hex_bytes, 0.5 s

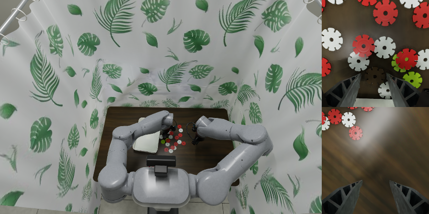R 240 1218 461, 0 100 0, 73 0 68, 40. L 10 1307 556, 0 100 2, -11 2 -99, 39. Camera 1320, -1 85 52, 100 1 0

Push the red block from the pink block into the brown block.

8008008008008008007F280080480C7FB80C80BB2A
